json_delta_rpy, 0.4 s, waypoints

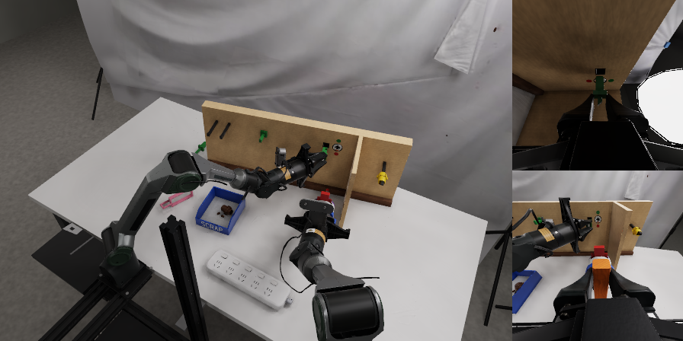R 347 -122 192, 90 23 -38, 25 -97 1, 26. L 541 -31 198, 89 -45 0, 0 -1 100, 21. Camera -314 -331 1018, 60 38 -70, 53 -85 0

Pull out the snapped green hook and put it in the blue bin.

{"right": {"position": {"x": 0.0, "y": 0.1, "z": -0.6}, "rotation": {"roll": -0.2, "pitch": 0.3, "yaw": 0.3}, "grip": 0.00}, "left": {"position": {"x": -23.3, "y": 22.6, "z": 1.0}, "rotation": {"roll": 2.8, "pitch": 7.7, "yaw": -0.4}, "grip": 0.00}}
